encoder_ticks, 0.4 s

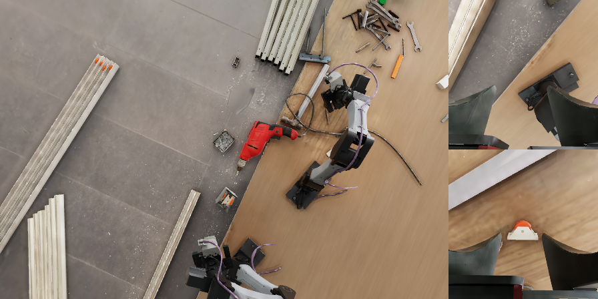R joints -71 114 76 -38 -20 -53, 159 -593 20, 40 -10 -91, -27 -96 -1, 70. L joints 24 52 58 -84 21 57, 129 250 177, 33 -25 -91, -59 -81 1, 87. Camera 340 -57 1449, 3 -3 -100, -75 -66 0
1242,3345,2908,1620,1816,1449,70,2317,2640,2710,1092,2288,2700,87

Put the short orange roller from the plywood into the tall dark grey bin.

1242,3345,2908,1620,1816,1449,36,2317,2640,2712,1092,2288,2700,87
